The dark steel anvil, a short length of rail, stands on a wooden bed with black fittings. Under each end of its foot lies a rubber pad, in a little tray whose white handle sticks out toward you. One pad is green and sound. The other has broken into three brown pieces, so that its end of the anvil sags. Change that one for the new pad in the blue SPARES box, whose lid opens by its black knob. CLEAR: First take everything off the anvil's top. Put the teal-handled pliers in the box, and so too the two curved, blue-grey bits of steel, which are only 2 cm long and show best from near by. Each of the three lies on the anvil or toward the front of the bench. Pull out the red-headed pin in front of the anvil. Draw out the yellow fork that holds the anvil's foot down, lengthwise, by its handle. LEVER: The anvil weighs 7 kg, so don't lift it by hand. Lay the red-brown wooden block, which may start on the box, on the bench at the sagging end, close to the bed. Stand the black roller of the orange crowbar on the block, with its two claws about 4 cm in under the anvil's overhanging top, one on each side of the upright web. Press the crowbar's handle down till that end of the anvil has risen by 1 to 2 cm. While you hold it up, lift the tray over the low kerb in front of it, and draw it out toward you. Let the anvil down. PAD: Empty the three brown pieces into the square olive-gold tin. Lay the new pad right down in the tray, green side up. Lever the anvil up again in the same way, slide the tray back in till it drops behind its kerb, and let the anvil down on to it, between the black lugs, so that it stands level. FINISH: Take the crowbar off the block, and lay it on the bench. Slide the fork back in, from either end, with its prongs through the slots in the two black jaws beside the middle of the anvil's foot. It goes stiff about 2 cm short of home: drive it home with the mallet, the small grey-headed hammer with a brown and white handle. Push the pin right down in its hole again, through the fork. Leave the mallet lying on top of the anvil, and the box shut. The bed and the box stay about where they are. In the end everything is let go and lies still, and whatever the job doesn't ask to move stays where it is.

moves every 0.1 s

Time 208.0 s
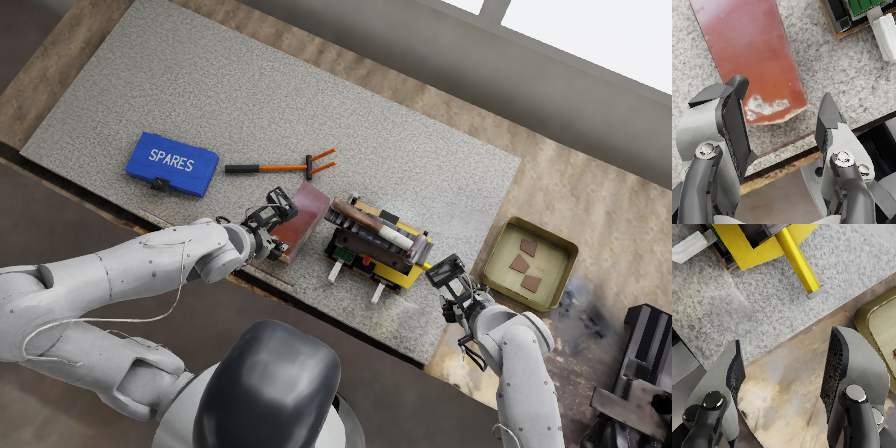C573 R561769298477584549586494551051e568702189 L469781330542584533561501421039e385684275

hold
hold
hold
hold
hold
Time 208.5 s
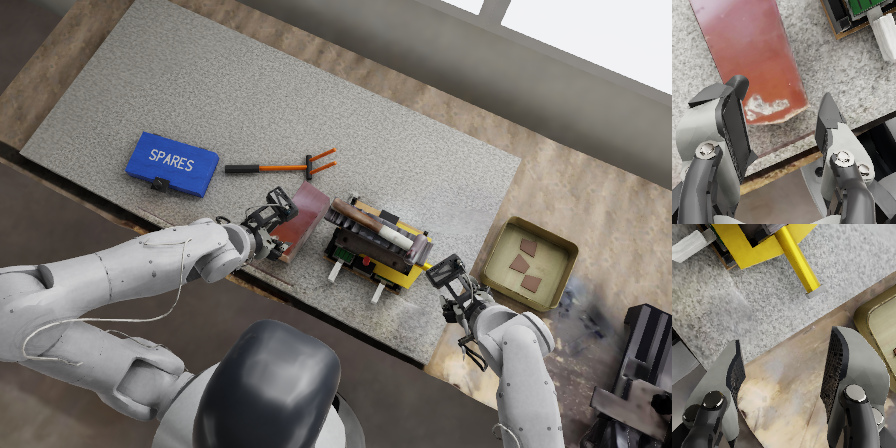C573 R561769297477584549586494551051e568702189 L469781330542584533561501421039e385684275

hold
hold
hold
hold
hold
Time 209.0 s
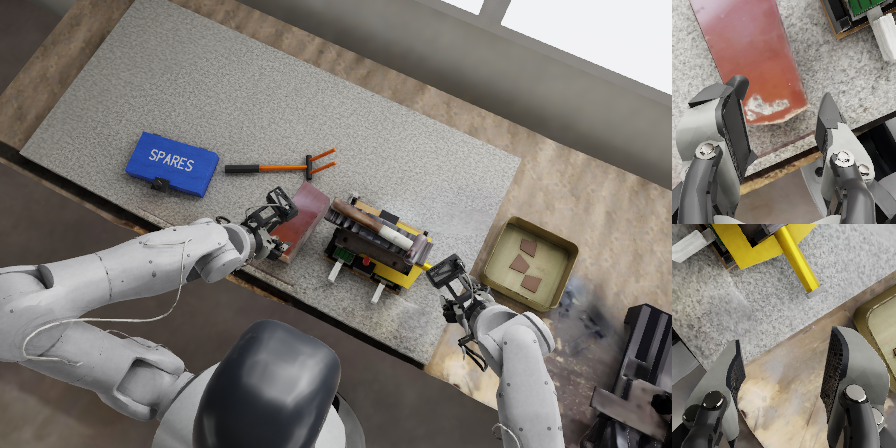C573 R561769297477584549586494551051e568702189 L469781330542584533561501421039e385684275

done
